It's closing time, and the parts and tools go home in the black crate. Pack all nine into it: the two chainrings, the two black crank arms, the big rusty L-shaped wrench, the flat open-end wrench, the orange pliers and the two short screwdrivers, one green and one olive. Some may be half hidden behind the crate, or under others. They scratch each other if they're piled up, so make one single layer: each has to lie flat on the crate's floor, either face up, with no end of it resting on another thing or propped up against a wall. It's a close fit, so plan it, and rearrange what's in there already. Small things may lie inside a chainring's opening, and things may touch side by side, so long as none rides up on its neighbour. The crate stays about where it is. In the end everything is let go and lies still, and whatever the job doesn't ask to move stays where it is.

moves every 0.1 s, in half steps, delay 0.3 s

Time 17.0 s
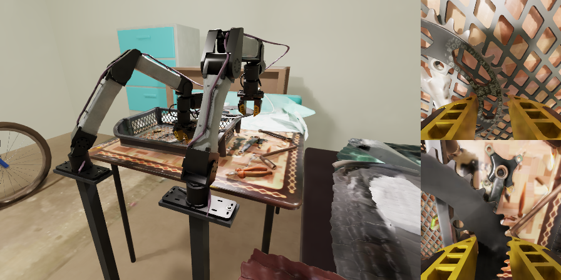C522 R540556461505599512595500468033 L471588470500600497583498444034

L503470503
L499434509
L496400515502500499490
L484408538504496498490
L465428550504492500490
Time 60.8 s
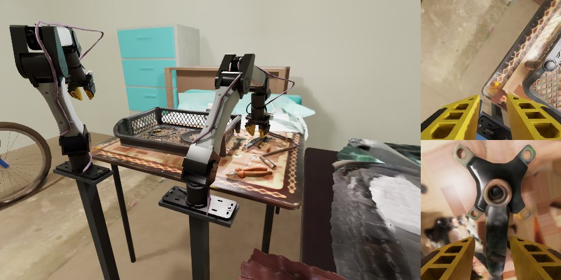C522 R554585476508599511575501434041 L370539471495593538598497520031

R508518499
R507514497
R507512495
R507510495
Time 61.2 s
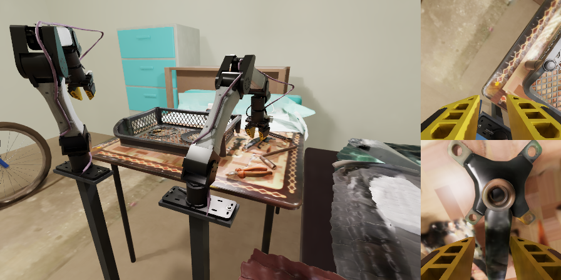C522 R554588476508599512575502434041 L370539471495593538598497520031

R507508495
R507506495
R507506495
R507506495
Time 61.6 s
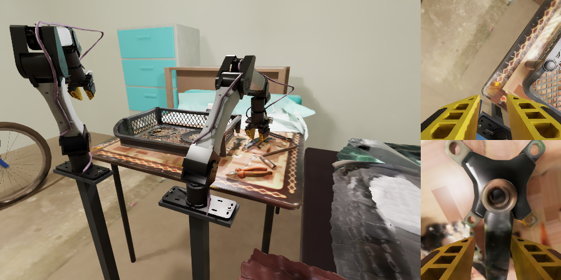C522 R554589476508599512575502434041 L370539471495593538598497520031

R506506493
R506506493
R507506495
R507504495
R507504495
R507504495
R507504495
R507504495
R507502495
R505500496
hold
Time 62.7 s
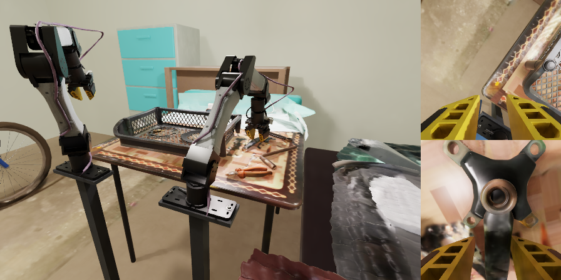C522 R554589476508599511575501433041 L370539471495593538598497520031

hold
hold
hold
R500502500
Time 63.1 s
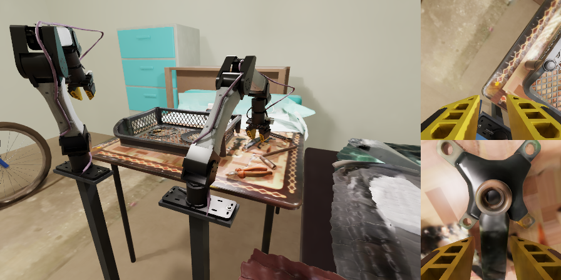C522 R555589476509599511574501433041 L370539471495593538598497520031

R500506500
R500508500
R500510500
R500508500
R500506500
R500504500500498500460
R500504500500498500460
R498504501500498500472
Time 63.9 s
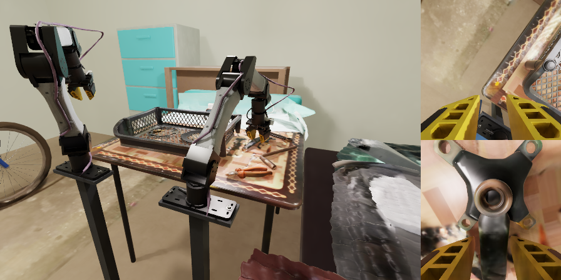C522 R555590475509599511574500433035 L370539471495593538598497520031

R498504501500498500472
R498504501500498500472
R498494501
R498484501
R500462500502498499490
R502440499
R506408498506498498490
R511378500508498494490
R500348504514492492490
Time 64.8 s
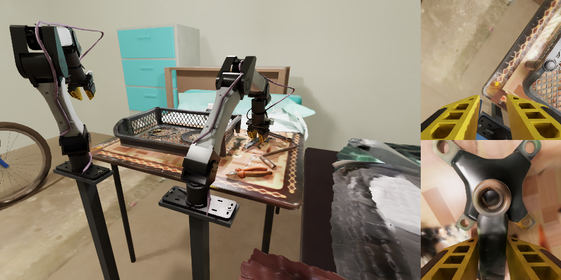C522 R554589474508599509574500433029 L370539471495593538598497520031

R485324505516486491490
R482348503516486491490
R461332500516480491490
R465364500516484491490
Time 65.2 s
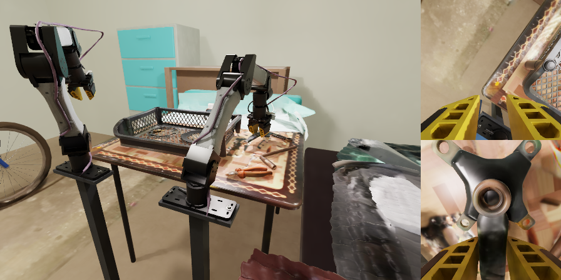C522 R555578474508599508575500434029 L370539471495593538598497520031

R444346502516476491490
R427356503516470491490
R414362502516464491490
R402386499514460492490
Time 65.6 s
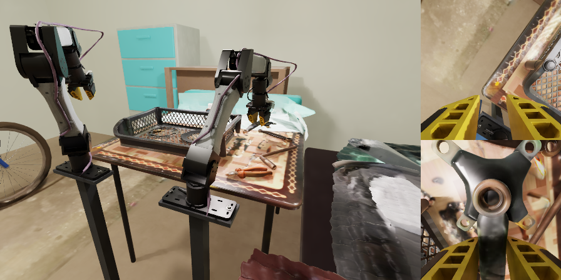C522 R551566473508599509579499439029 L370539471495593538598497520031

R396408497513458494490
R397432494509456496490
R399446493509456496490
R401448497510456498490
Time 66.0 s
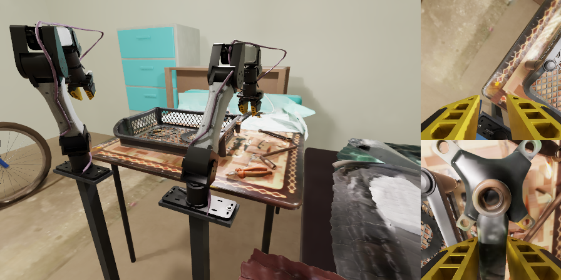C522 R539557474508599512588498452029 L370539471495593538598497520031

R400446502514456498490
R402440505516456497490
R401442503517458499490
R399442504517458499490
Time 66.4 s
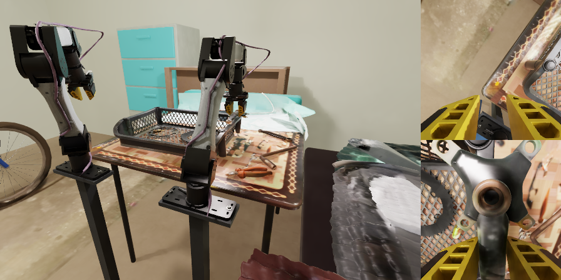C522 R524559472505600507596497471029 L370539471495593538598497520031

R401446503516458502490
R400452502516456502490
R400458502517458504490
R400462500515458504490
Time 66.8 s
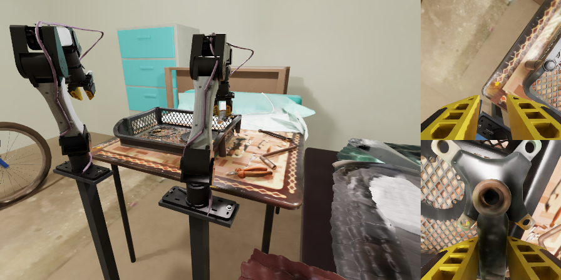C522 R507559472504600507600497494029 L370539471495593538598497520031

R399462502517458504490
R399464502518458505490
R400466500516458506490
R400464502517458508490
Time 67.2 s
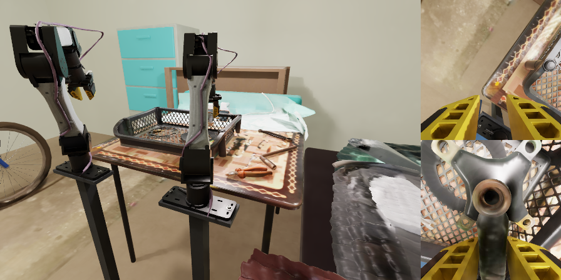C522 R495561471502600505599497511029 L370539471495593538598497520031

R400464502517458508490
R399468502517458508490
R398474501515458509490
R397478499513458510490
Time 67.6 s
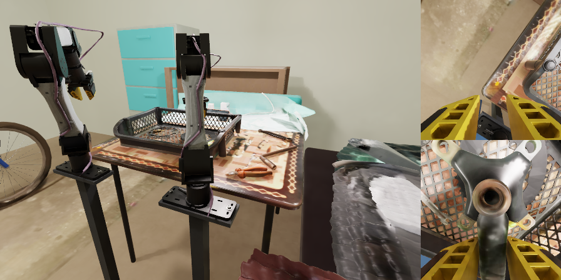C522 R480564470501600505595498531029 L370539471495593538598497520031

R397482499511458510490
R398488501508458509490
R396496501506458508490
R395498504506458508490
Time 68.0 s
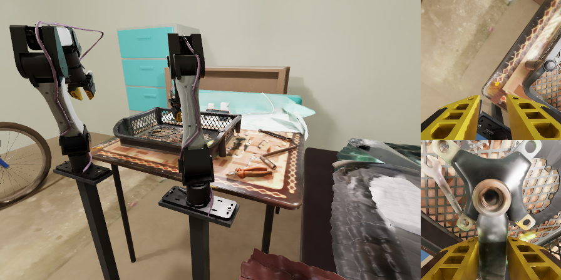C522 R466564469498600508587498549029 L370539471495593538598497520031

R393490509509460511490
R391482510512460512490
R389480511512460512490
R394482511512462512490
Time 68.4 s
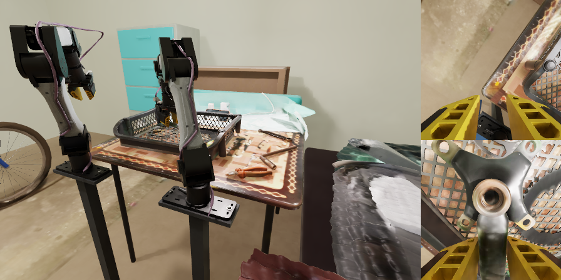C522 R452570468498600504576499565029 L370539471495593538598497520031

R403484507510466513490
R421482504507470512490
R437484505507478512490
R447484508507482512490
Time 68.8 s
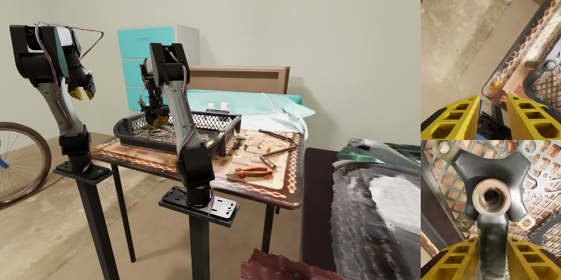C522 R437573468496600505562499578029 L370539471495593538598497520031

R453484507507486510490
R454482509507488512490
R456478508509488511490
R461476506509490511490
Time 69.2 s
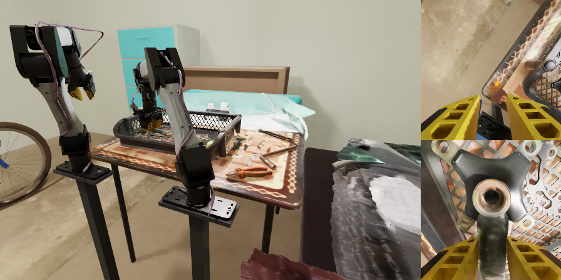C522 R433576468496600504558499582029 L370539471495593538598497520031

R464478507507492512490
R466482508507492512490
R467486505507492510490
R469484505505492511490
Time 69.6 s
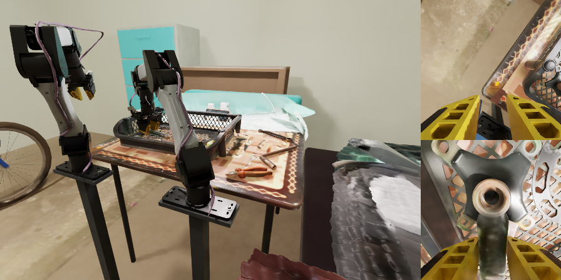C522 R431578469495600505556498583029 L370539471495593538598497520031

R470480502505492511490
R471478499504492509490
R473474498504494509490
R473474498505494511490
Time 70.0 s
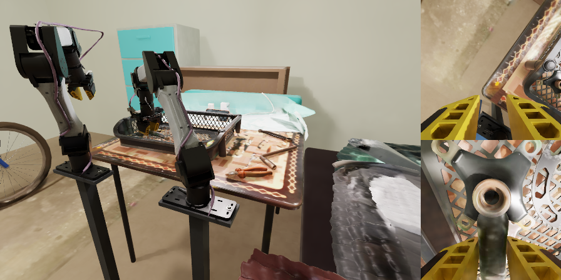C522 R430579470495600506555498583029 L370539471495593538598497520031

R473472498505494511490
R473472498505494511490
R475472498504494509490
R475472498504494509490
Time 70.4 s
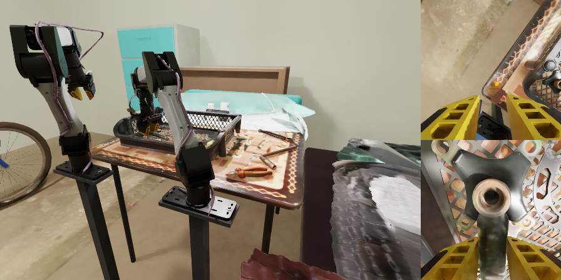C522 R430580470495600506555498583029 L370539471495593538598497520031

R475472498504494509490
R475472498504494509490
R475472498504494509490
R475472498504494509490
R480474500504496509490
R488476503505498507490
R495480504504498505490
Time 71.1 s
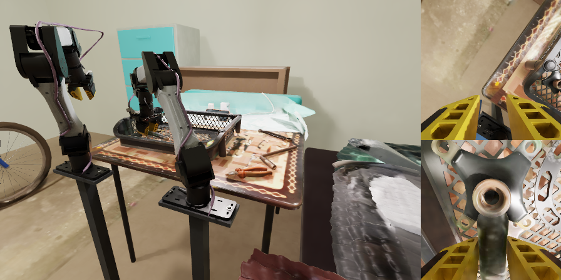C522 R428579469493600506554499584029 L370539471495593538598497520031

R498480505
R498480505504500505490
R498480505
R498480505
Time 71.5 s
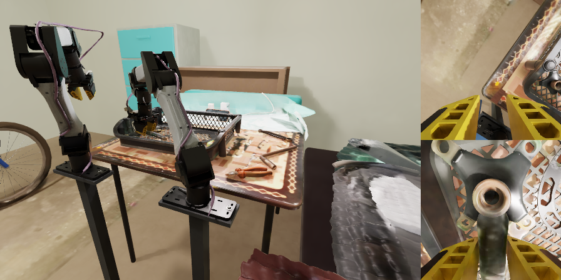C522 R427579469492600506553499585029 L370539471495593538598497520031

R498480505
R498480505
R498480505
R498480505
R498480505
R497494508504502505490
R498506510504506505490
R498518510503506503490
R501528506503506503490
R503526503
R503524503
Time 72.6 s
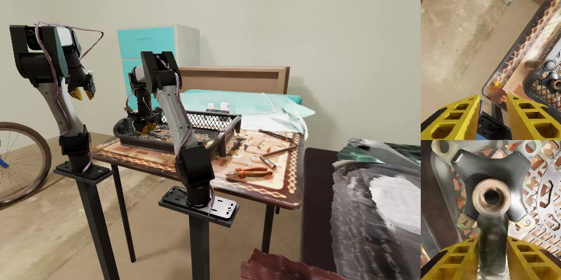C522 R427579470491599507553499585029 L370539471495593538598497520031

R501516506
R501514506
R502516504
R503520503
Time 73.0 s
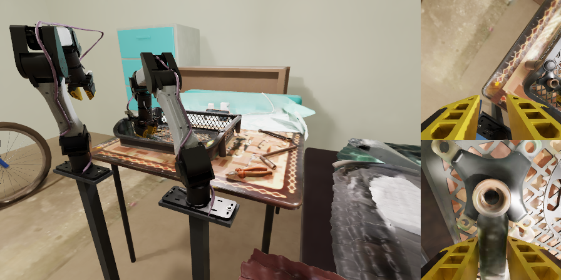C522 R427583470491599507554499584029 L370539471495593538598497520031

R503518503
R505518502
R504516500
R504516500
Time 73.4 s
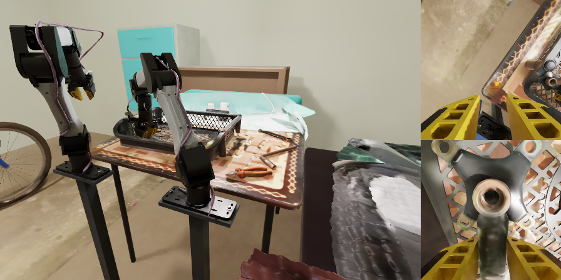C522 R426585470490599508554499584029 L370539471495593538598497520031

R504512500
R504512500
R506512499
R506510499
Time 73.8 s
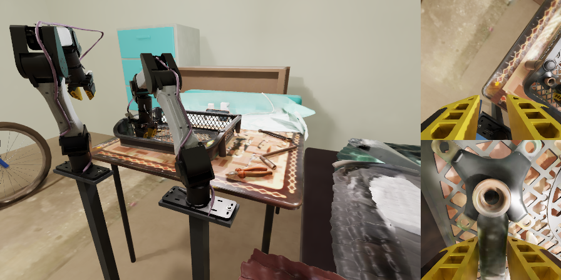C522 R426586470490599508554498584029 L370539471495593538598497520031

R504508500
R504508500
R506508499
R504508500
R504508500
R504508500
R504508500
R504508500
R506508499
R506508499
R504504498
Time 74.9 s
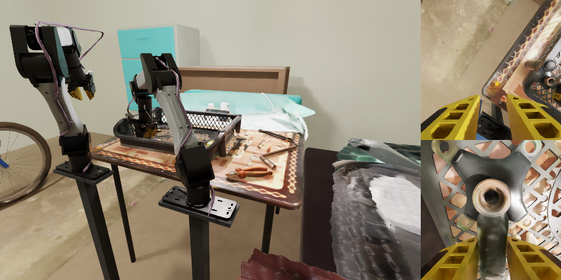C522 R426586470490599508554498584029 L370539471495593538598497520031

hold
hold
R503498501500500500514
R503496501500500500509
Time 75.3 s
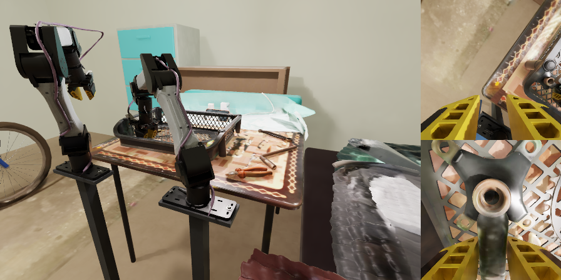C522 R427587470490599508555499584029 L370539471495593538598497520031

R500472500500500500507
R501448497
R513414499
R527392497499502498500
R557408491501504497500
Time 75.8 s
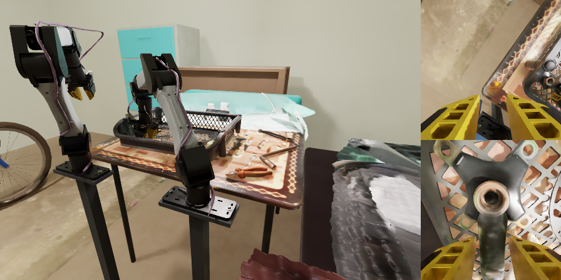C522 R426585471490599509555498584037 L370539471495593538598497520031

R585430490501506497500
R605452492503506497500
R606470498504504498500
R598480501506502498500
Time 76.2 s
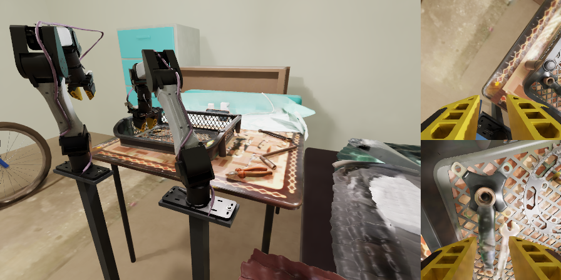C522 R430572472488599512557497582037 L370539471495593538598497520031

R589480505509502501500
R586476508512500502500
R586472508513500501500
R587472510514500503504
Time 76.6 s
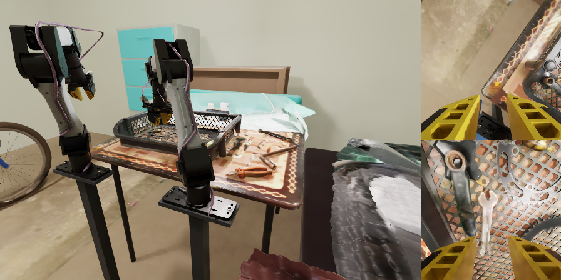C522 R447569472490598514562495579037 L370539471495593538598497520031

R586474508512500503505
R586476508512500502506
R585476509512500502500
R584476507512500502500
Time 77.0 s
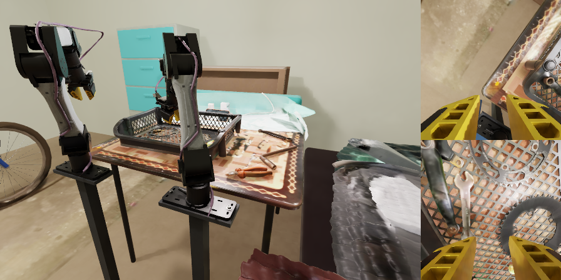C522 R461565474489597520565492576041 L370539471495593538598497520031

R583476506512500502500
R585478505512500502500
R584478503510498502500
R582478504511498504500
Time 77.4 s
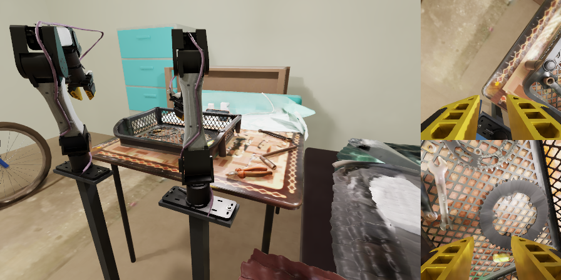C522 R477562477489596527569488572043 L370539471495593538598497520031

R582478504511498504500
R580476505512498503500
R580474505512498503500
R579470507512498503500
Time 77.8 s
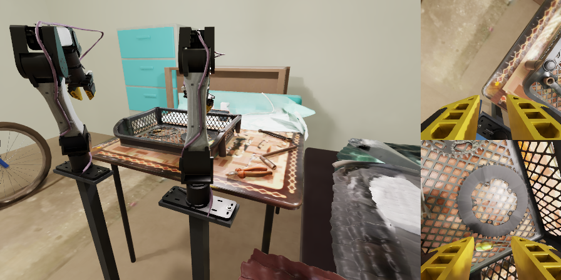C522 R492560478488594531572486568043 L370539471495593538598497520031

R578466510514498503500
R579466512514498503500
R578474510512498503500
R581484511511498504500
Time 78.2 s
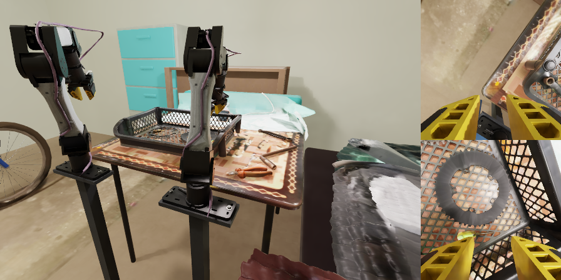C522 R505557479488592536574484565043 L370539471495593538598497520031

R581494511507500506500
R581506511505500507500
R577512508503498507500
R579514507503498507500
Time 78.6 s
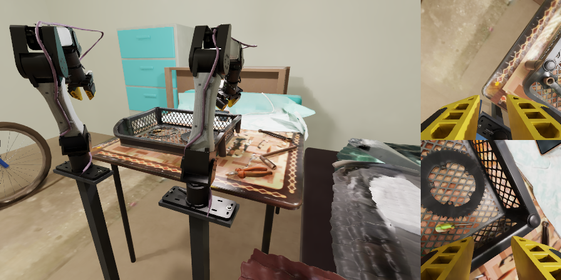C522 R519551481489589545576479561043 L370539471495593538598497520031

R579512507505498507500
R577514508506498508500
R577518508504498509500
R576528509504498509500
